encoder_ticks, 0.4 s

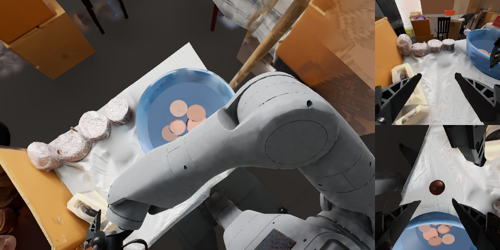R joints -150 103 146 -89 76 42 41, 303 143 171, -1 1 -100, 90 43 0, 82. L joints 119 -82 -125 -134 7 48 -55, 354 296 168, 77 -24 -59, -29 -96 1, 82. Camera 268 23 831, 20 -17 -97, -65 -76 0
345,3223,3707,1041,2908,2521,2511,82,3396,1113,624,524,2126,2598,1419,82

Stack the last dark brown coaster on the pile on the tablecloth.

done
